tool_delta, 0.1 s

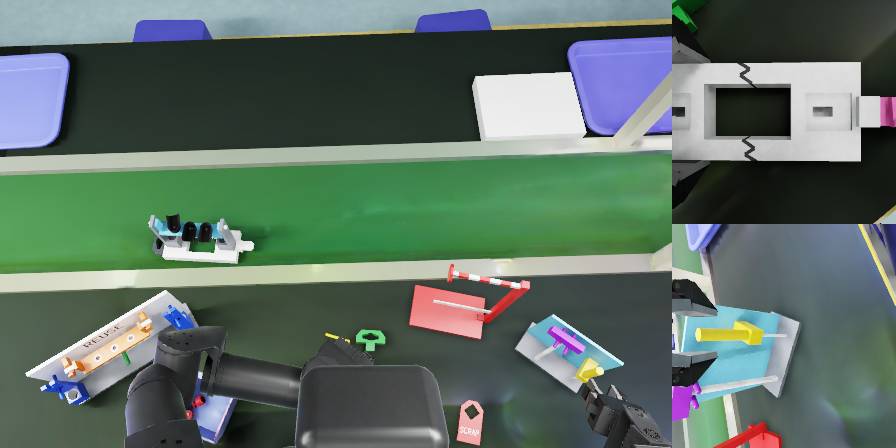R 496 1072 91, 18 81 55, -95 0 31, 34. L 22 1251 132, 6 100 -4, -63 1 -78, 80. Camera 1252, -2 92 38, 100 2 0

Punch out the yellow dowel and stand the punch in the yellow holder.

R500500500500500500501 L500505502501500495458
